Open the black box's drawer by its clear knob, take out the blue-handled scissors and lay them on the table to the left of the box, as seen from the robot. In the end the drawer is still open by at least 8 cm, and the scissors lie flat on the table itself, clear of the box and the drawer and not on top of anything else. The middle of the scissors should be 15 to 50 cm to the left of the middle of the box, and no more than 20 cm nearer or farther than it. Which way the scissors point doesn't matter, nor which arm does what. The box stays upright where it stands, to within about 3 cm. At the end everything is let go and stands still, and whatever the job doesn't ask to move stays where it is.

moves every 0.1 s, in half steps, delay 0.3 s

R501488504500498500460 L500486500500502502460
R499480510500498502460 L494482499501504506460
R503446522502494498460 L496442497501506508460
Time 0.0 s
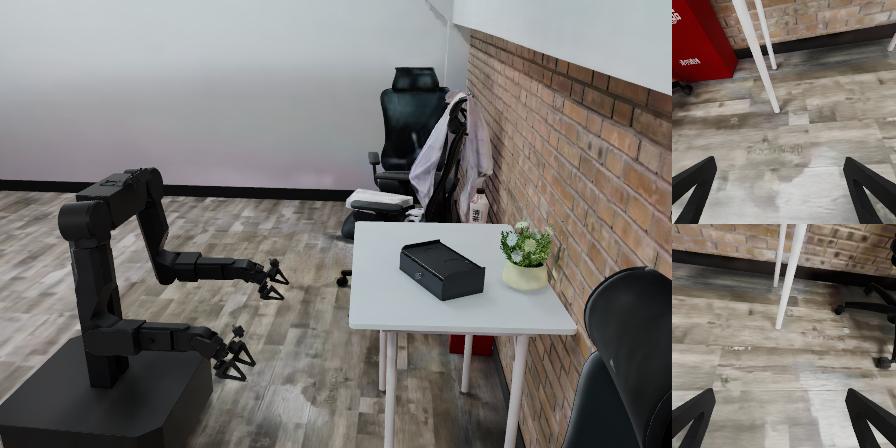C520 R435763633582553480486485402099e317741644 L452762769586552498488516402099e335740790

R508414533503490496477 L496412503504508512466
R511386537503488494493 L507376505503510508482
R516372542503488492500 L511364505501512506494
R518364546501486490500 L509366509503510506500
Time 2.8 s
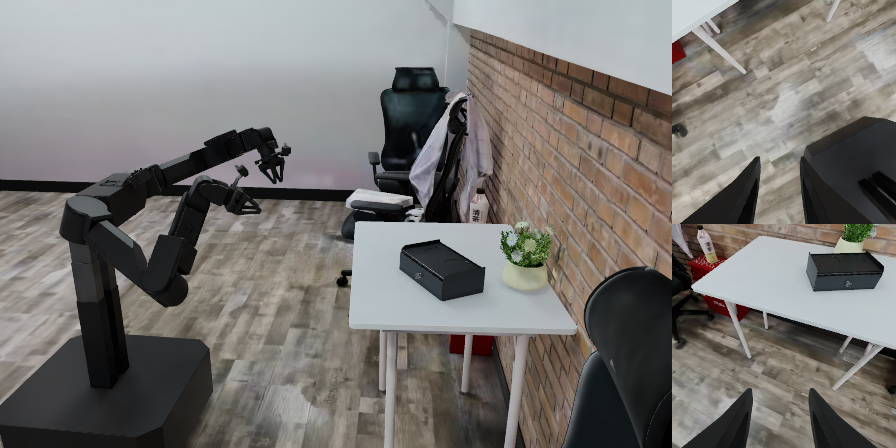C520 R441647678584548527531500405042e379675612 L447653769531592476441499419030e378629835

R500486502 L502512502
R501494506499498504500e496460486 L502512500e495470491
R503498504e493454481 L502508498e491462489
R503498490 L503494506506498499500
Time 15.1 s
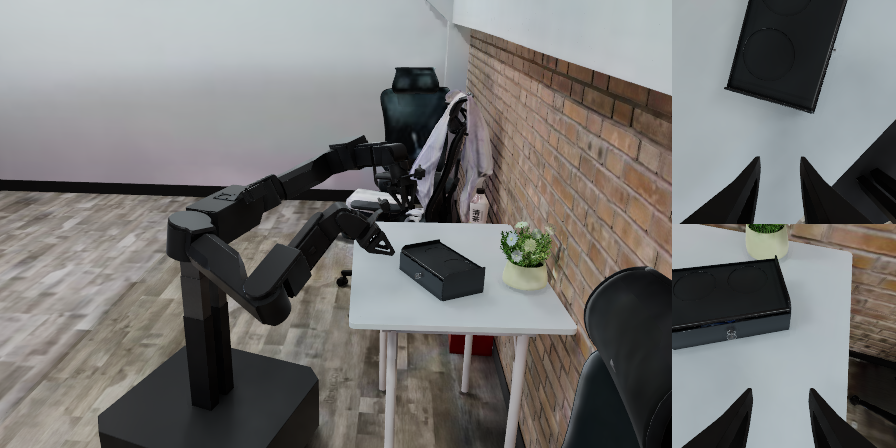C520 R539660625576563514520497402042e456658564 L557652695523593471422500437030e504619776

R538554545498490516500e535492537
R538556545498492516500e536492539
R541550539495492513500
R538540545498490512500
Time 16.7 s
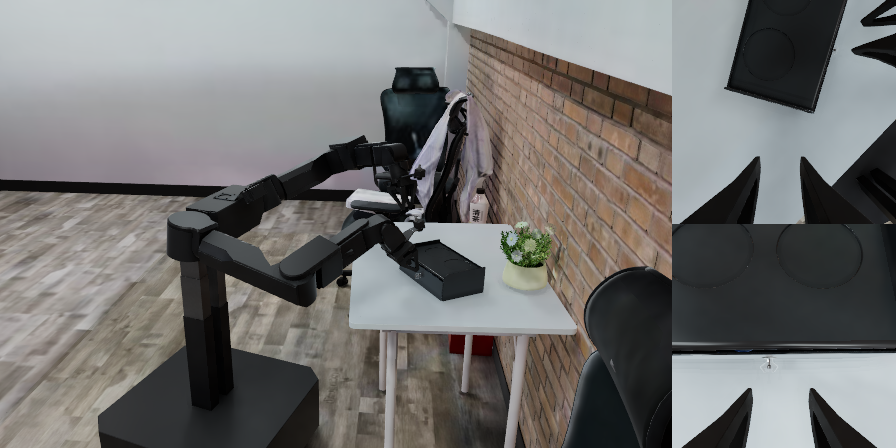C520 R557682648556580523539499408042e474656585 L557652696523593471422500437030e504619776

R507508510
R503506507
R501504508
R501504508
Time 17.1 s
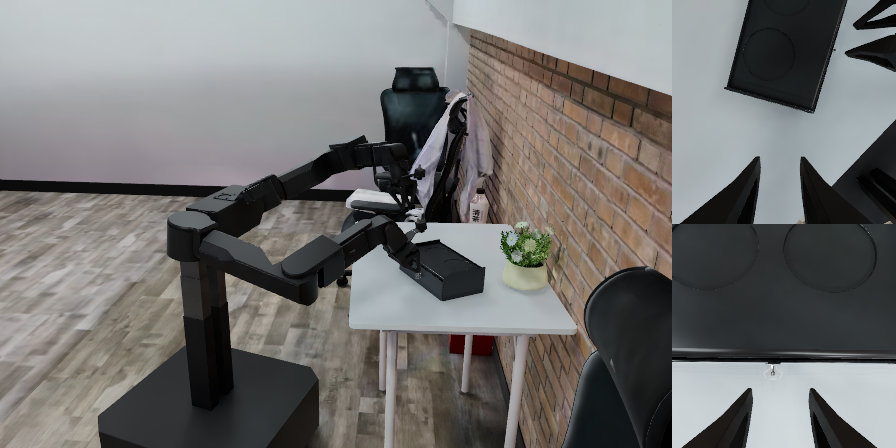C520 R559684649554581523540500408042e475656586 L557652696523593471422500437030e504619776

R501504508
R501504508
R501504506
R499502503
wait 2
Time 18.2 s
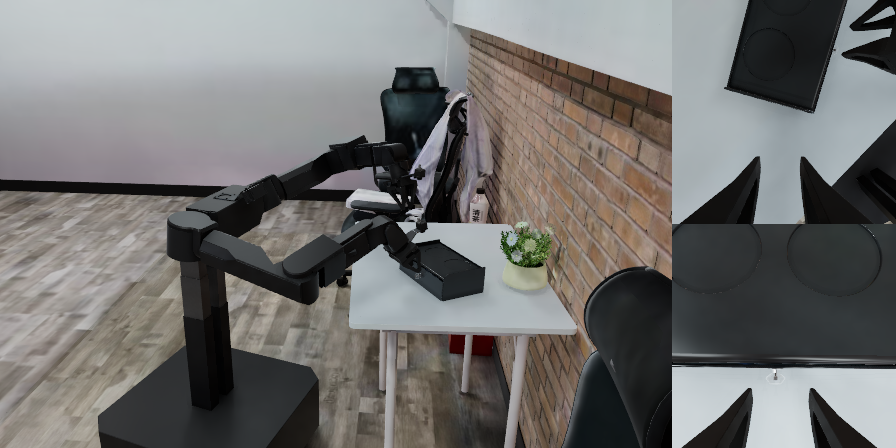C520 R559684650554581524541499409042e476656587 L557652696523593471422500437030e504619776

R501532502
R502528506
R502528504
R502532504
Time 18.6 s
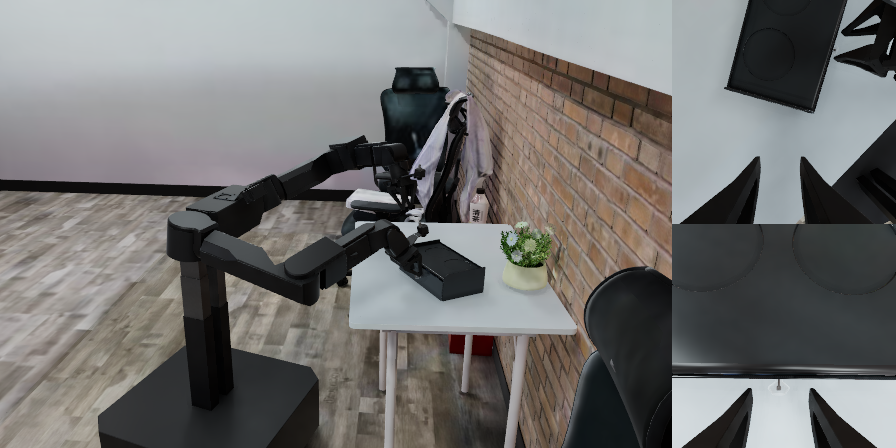C520 R561688652554581523541499409042e477658589 L557652696523593471422500437030e504619776

R502530504
R499524503
R498516501
R497512499
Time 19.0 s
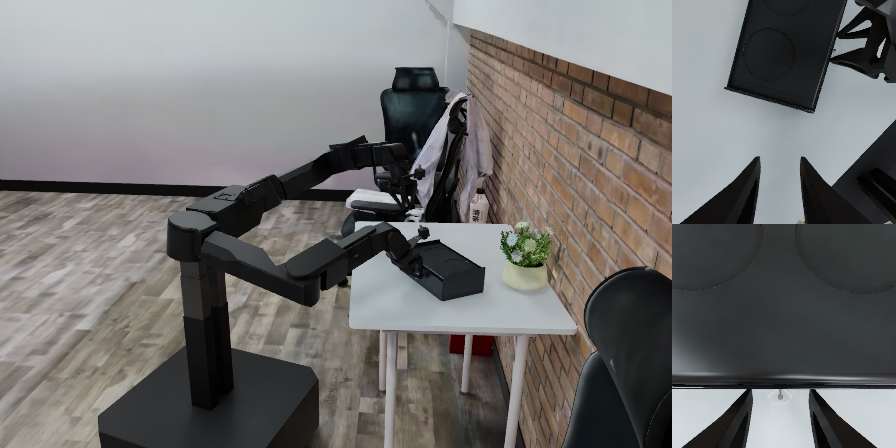C520 R561691652554581523540500408042e477659590 L557652696523593471422500437030e504619776

R498512501
R497512499
R497512499
R498512501
R498506501
hold
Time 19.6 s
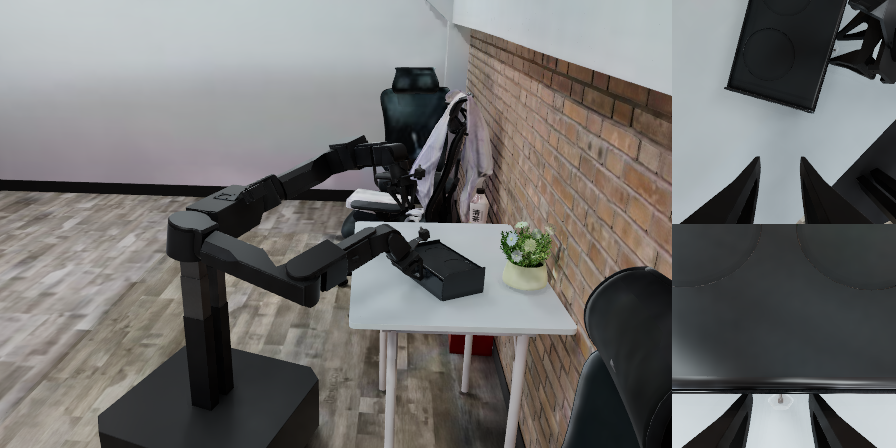C520 R562692652554581523540500408042e477660590 L557652696523593471422500437030e504619776

hold
hold
R500500500501500502467
R500500500501500502467
R500500500500500500481
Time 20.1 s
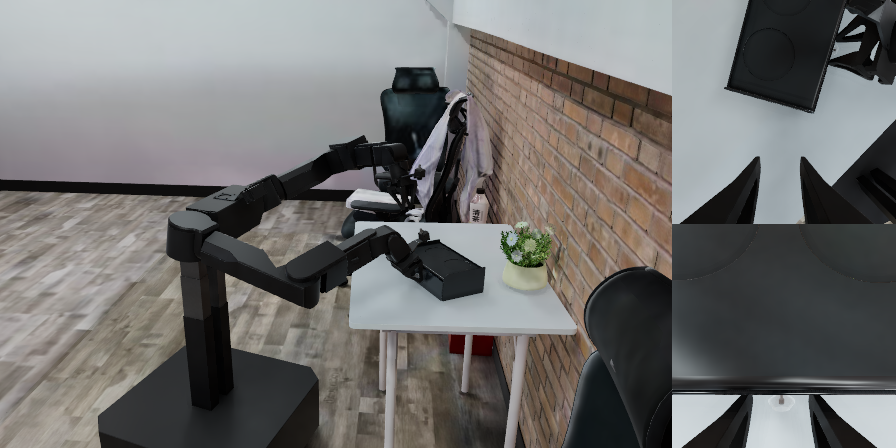C520 R561693653553581523540500408042e477660590 L557652696523593471422500437030e504619776

R500498500500500500492
R498500501501500502492
R500500500500500500492
R490498496
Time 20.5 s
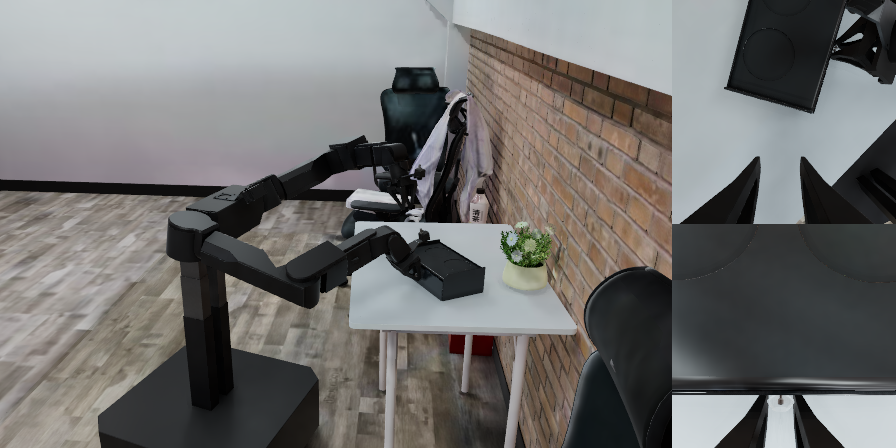C520 R561693652553581523540500408018e477660590 L557652696523593471422500437030e504619776

R479498492
R458500483
R446500475
R438498472
R438498472
R438500472
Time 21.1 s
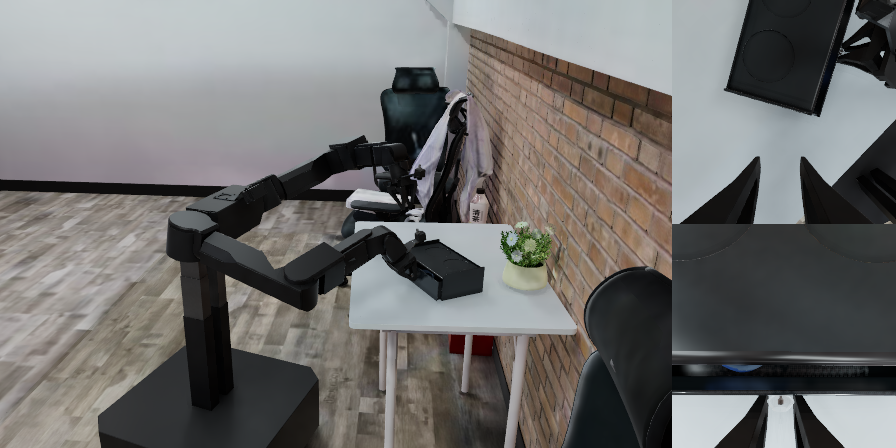C520 R557693651553582523540500408018e475661587 L557652696523593471422500437030e504619776

R443502474
R459500480
R467500484
R470500485
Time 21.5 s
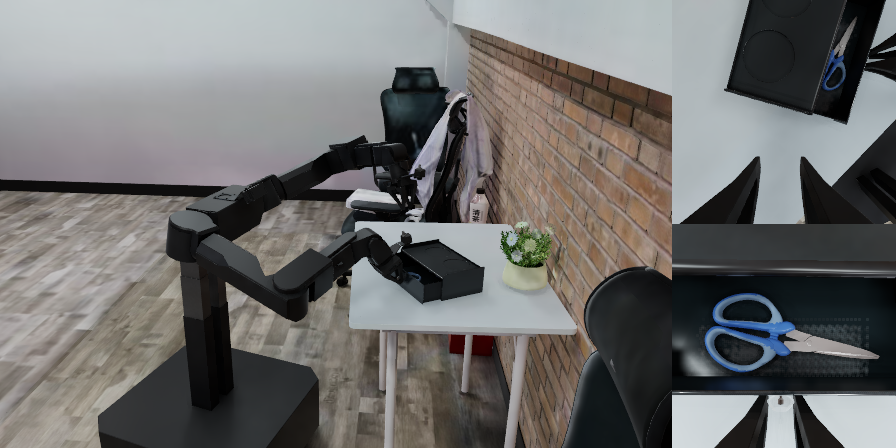C520 R546693647553582523540500408018e470663579 L557652696523593471422500437030e504619776

R470502485
R472500486
R477500486
R479500487e486490482
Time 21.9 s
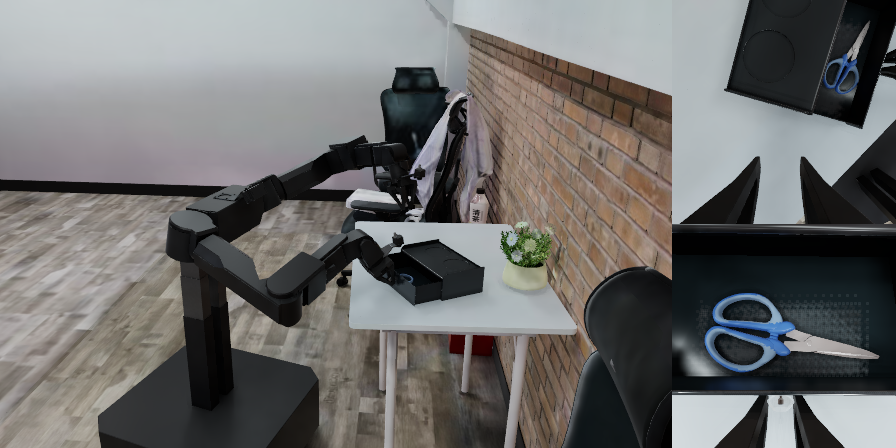C520 R541693644553582523540500408018e466664575 L557652696523593471422500437030e504619776

R480500489e487488484
R479498487
R480498489
R487498490
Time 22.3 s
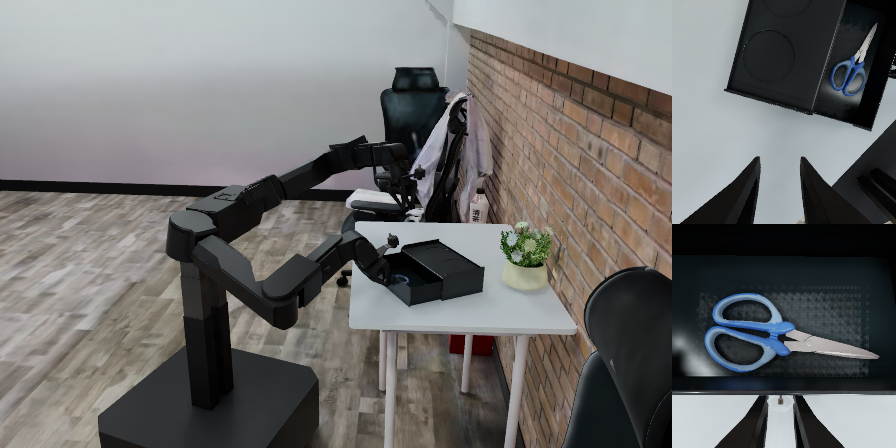C520 R537694643553581523540500408018e464664572 L557652696523593471422500437030e504619776

R492498492
R495498493
R495498493
R495498493
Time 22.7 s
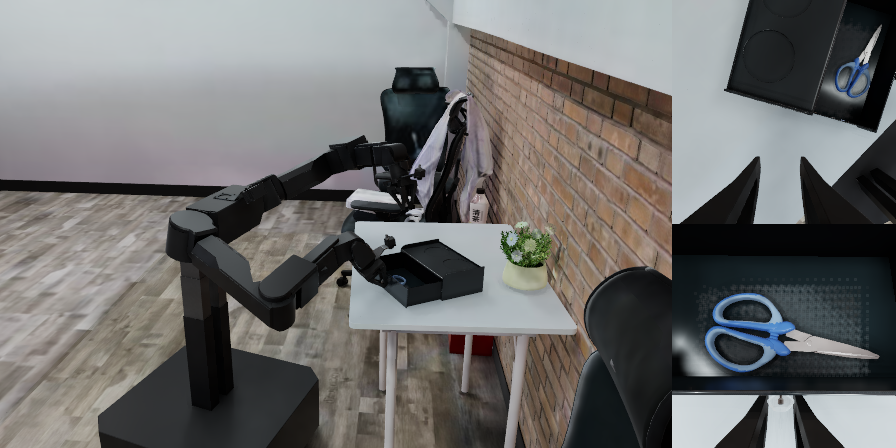C520 R535694642553581524540500408018e462664571 L557652696523593471422500437030e504619776

R495498493
R498498494
R500498496
R501498497
R501498497
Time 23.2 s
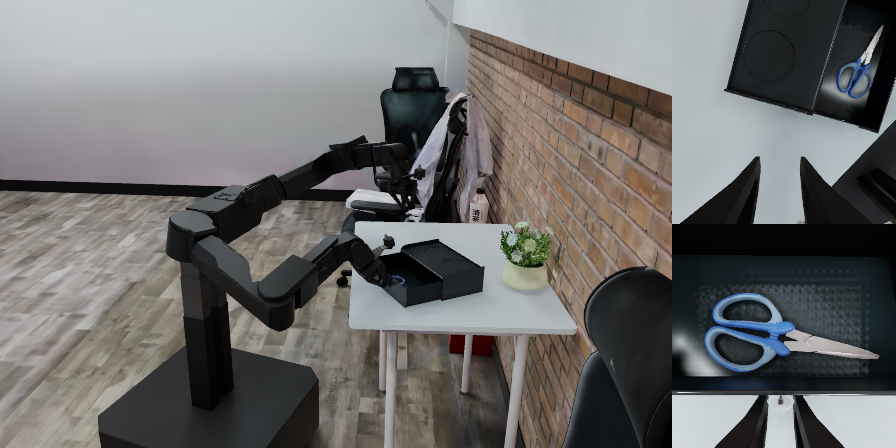C520 R535694642553581523540500408018e462664570 L557652696523593471422500437030e504619776

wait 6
R498498496500500500525 L496506491503504501500
R494496496500500500525 L494512481505508502500
R483484492502500499519 L487526458512514508500
R472472496 L482538442515518511500e522466439
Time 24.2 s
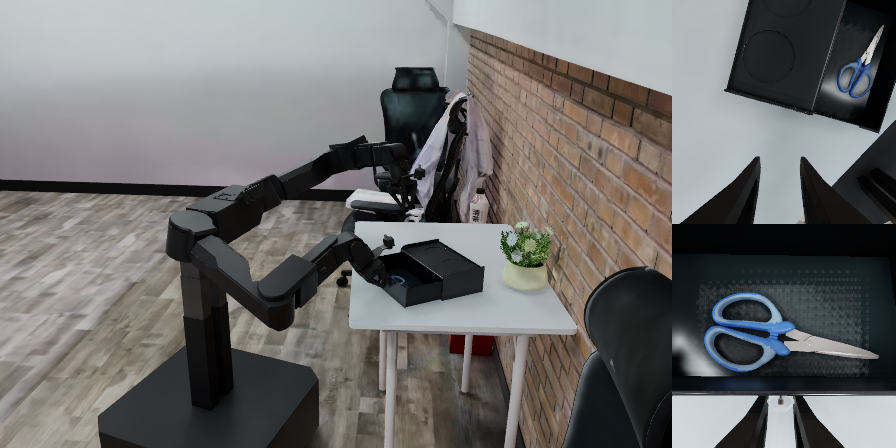C520 R534694641553582523540500408021e462663570 L557652695523593471422500438030e505619775

R478470499 L487540453513514510500e516462445
R493464479e481474480 L491536465518512507500
R503462455e470470471 L486518452514516507500
R511462439 L490524452512514508500
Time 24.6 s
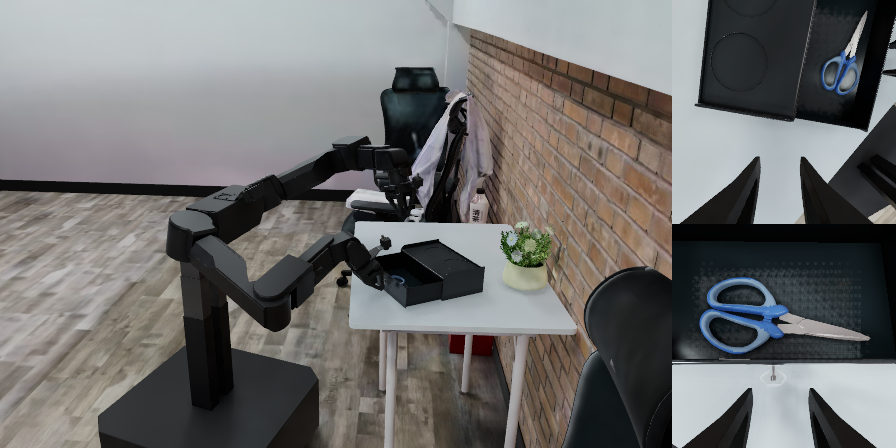C520 R531693638552583522540499408042e459662567 L553658687515596475416500446030e508616769

R517470438 L484534448513514510500e513470429
R524472440 L487544453514512513500e512472425
R530466427503506497500 L491542458521514508500
R524474449503506497500 L495508467508508503500
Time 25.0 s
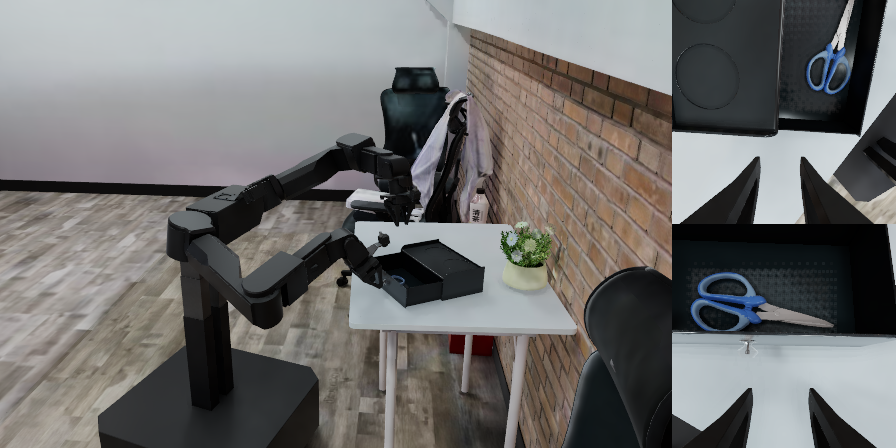C520 R530688630552583523542499409042e453657562 L550662678509598482410500456030e511612757

R523474451504506498500 L494518466507508506500
R522474449 L488530457509510507500e510494437
R528466429503504497500 L489544448512510508500e513498423
R522474445503506497500 L489534463511510506500
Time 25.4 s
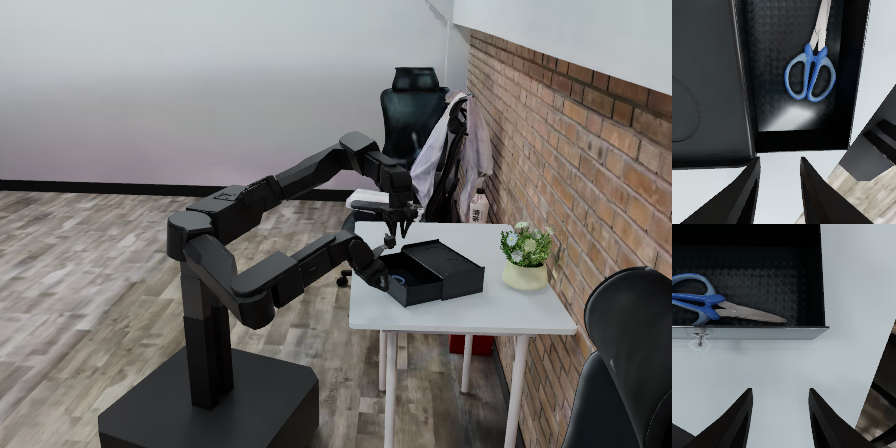C520 R533684618552582522541499409042e448655558 L547668669503600491406499465030e514609744

R519478457504506498500 L495528472504502505500
R516482467e491484495 L497530477
R518476462503504497500e491480495 L495530478
R516480461 L491530480503502503500
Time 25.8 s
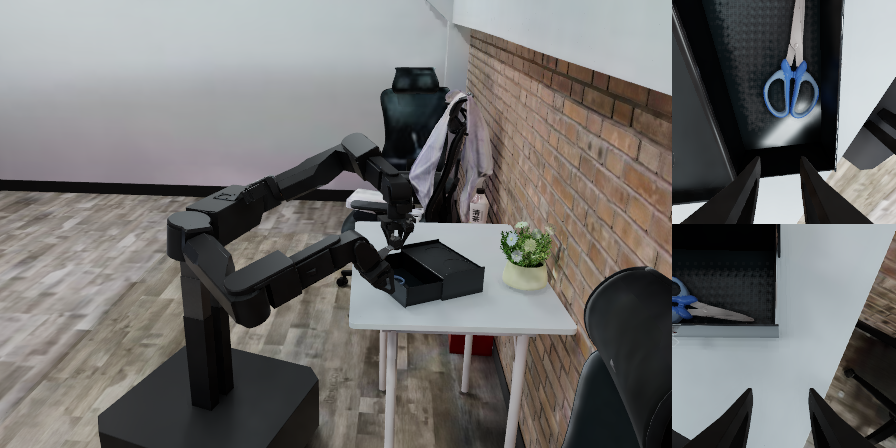C520 R536681608552582522540499409042e445652556 L544673661499600497404498472030e515608733

R511494474 L495524483
R510500483 L499520487
R509498490 L501514493
R507496491 L499514494
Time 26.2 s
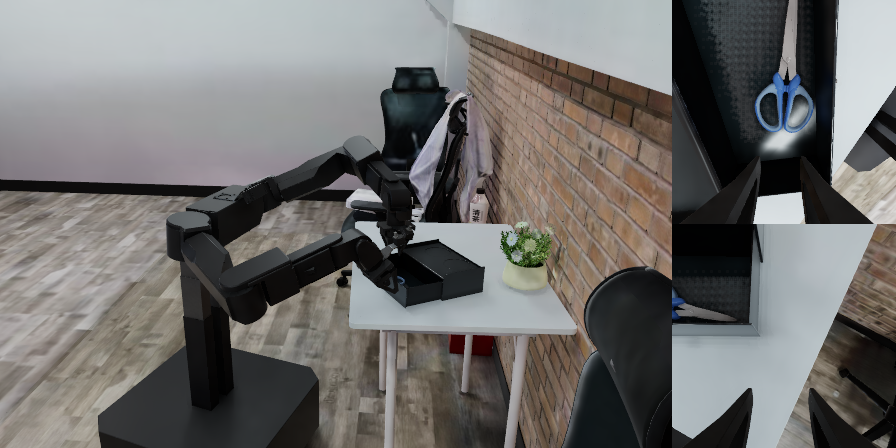C520 R537677602553582522540499408042e443650555 L543677657498600497404497472030e516610730

R506494489 L499516492
R509492485 L498518490
R508492483 L498520490
R509492490 L499516494
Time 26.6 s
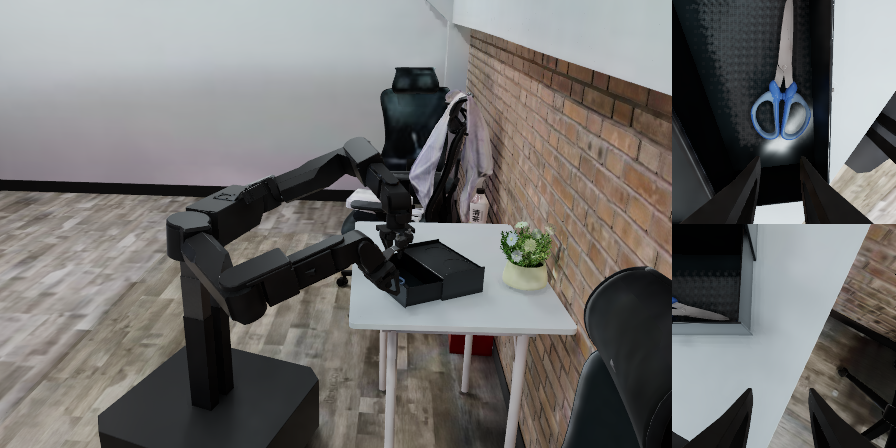C520 R538677599553582522540499408042e443649555 L543679655498600497404497472030e517610728

R507494495e500488500 L502512499
R504496500e500490500 L503508501
R504498498 L503508501
R504500500 L503508501
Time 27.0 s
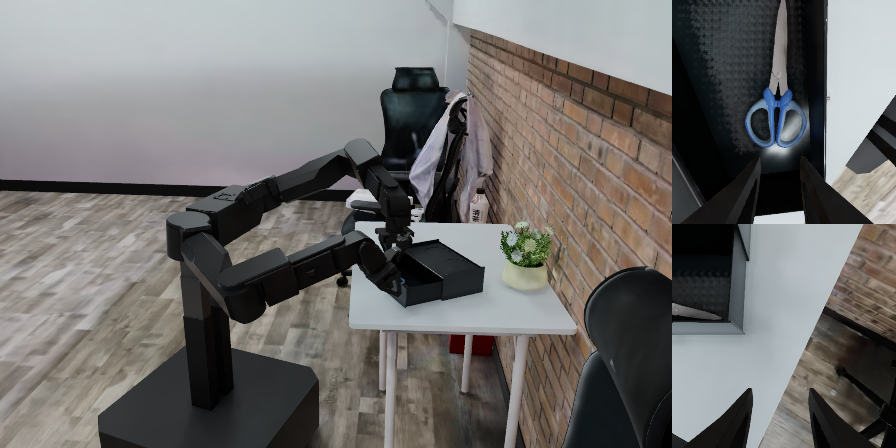C520 R539677597553582522539499408042e442649554 L542681653497600498404497472030e517611726

R503500503 L503508501
R504500505 L502506499
R504500505
hold
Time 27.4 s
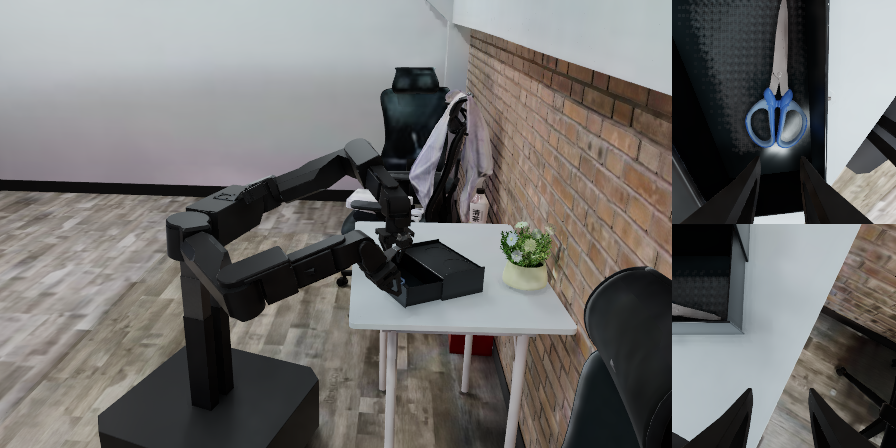C520 R539676596553582522539499408042e442647554 L542681653497600498404497472030e517611726

hold
hold
hold
L501510502
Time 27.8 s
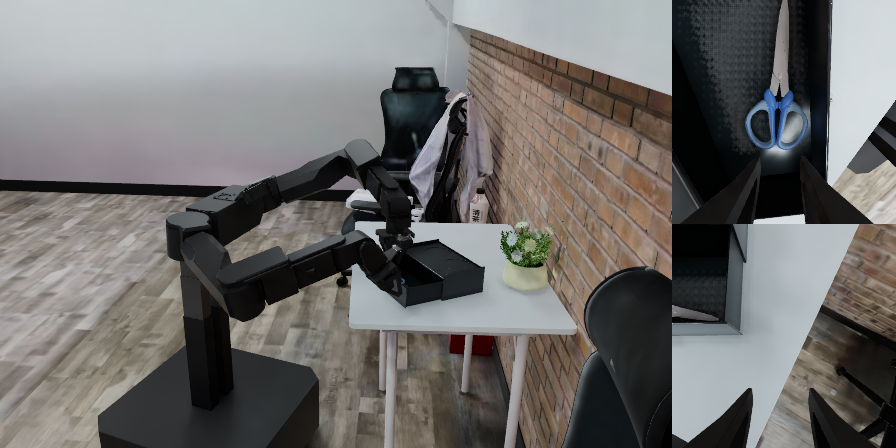C520 R539676596553582522539499408042e442647554 L542681653497600498404496472030e517612725

L501520502502504499500
L502536504503506497500
L499546503501508497500
L494532502502506499500
L495528504502504499500
L496524502501506497500
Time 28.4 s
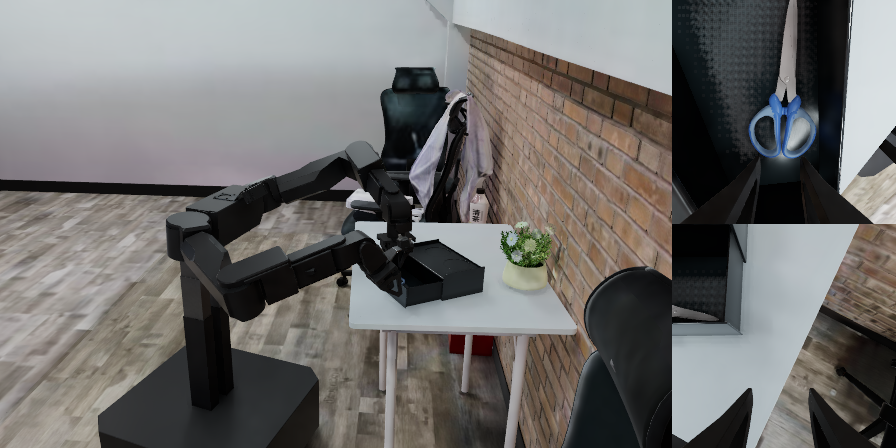C520 R539676596553582522539499408042e442647554 L544686653499600498404499473030e518613725

L492526501503506501500
L490526502
L493520499
L494518501
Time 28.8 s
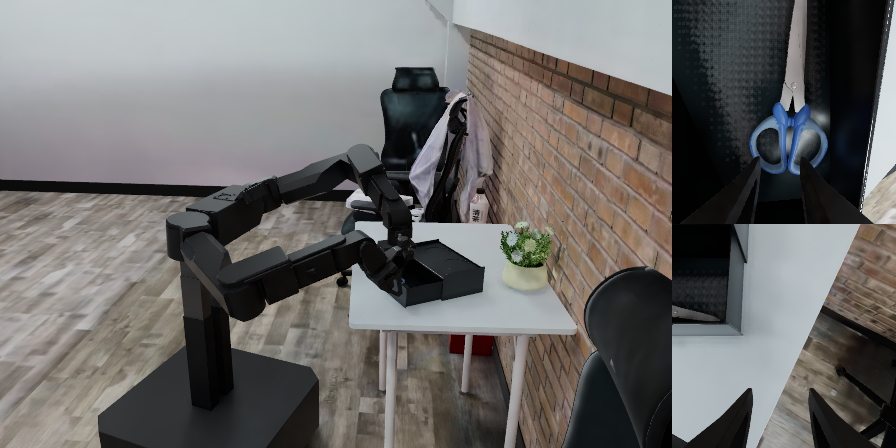C520 R539676596553582522539499408042e442647554 L545691654500600499403500474030e519616724

L494516501
L492516501
L493516499e507518506
L493518499e509520505
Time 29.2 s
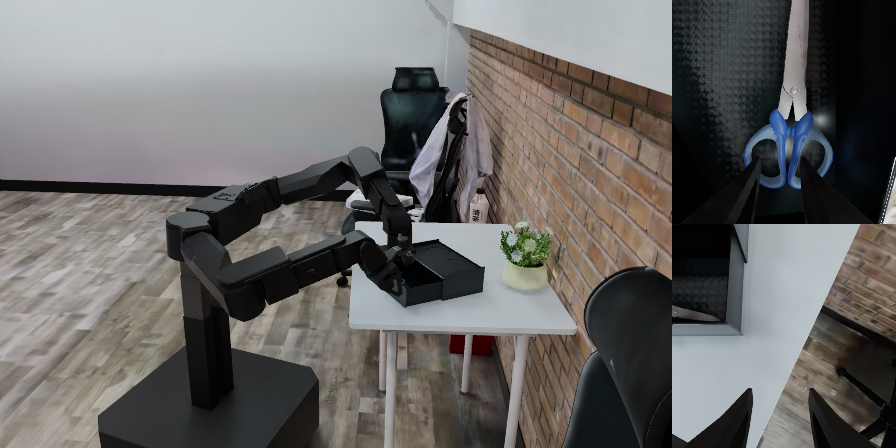C520 R539676596553582522539499408042e442647554 L545695654500600499403499475030e520618724

L488514497
L492504501
L494502501
L493500499
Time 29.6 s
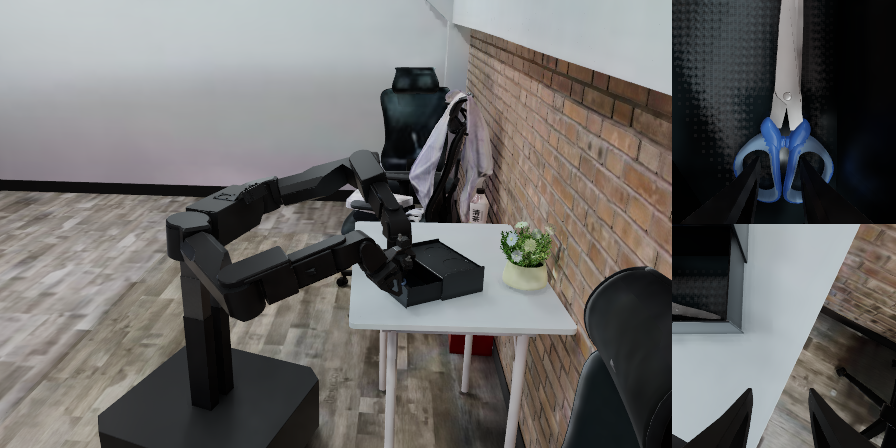C520 R539676596553582522539499408042e442647554 L545698654500600500403500476030e521620723

L491502499
L494502501
L491502499
L495502498
L496502500
